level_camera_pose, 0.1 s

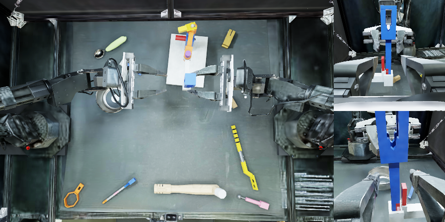R 52 621 126, -100 0 4, 4 -6 100, 36. L -27 617 127, 100 -2 -5, -5 7 -100, 35. Camera 855, -2 100 8, 100 2 0
R513655281400500504504494600036 L493654282600498495495507400035

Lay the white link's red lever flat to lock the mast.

R520655282400500506506495600037 L492655282600499496496506400034
